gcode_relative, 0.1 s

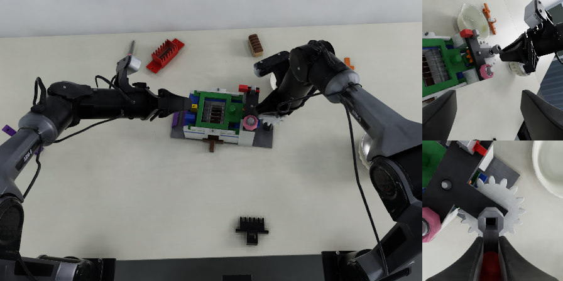R 355 -158 142, 9 7 -99, 43 -90 -2, 14. L 328 75 232, 23 -85 -48, -42 -53 74, 60. Camera -17 -1 830, 40 1 -92, -2 -100 -2

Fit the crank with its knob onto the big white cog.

T1 G91 G1 X-0.2 Y0.0 Z-2.0 A0.0 B0.0 C0.0 S0.0
T2 G91 G1 X0.0 Y0.0 Z0.0 A0.0 B0.0 C0.0 S59.6
